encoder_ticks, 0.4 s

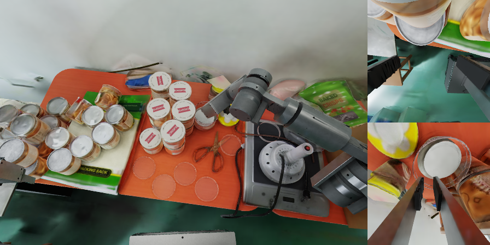R joints 156 -82 21 53 50 -75 20, 667 -128 114, 29 24 -93, -63 78 0, 16. L joints 57 73 -87 -107 -14 142 -22, 405 537 119, -2 0 -100, 1 -100 0, 96. Camera 289 2 781, 42 -3 -91, -4 -100 1
3827,1117,2290,2654,2614,1198,2274,16,2699,2878,1059,835,1887,3660,1796,96

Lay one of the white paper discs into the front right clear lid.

3797,1111,2276,2610,2607,1255,2257,15,2699,2878,1059,835,1887,3660,1796,96
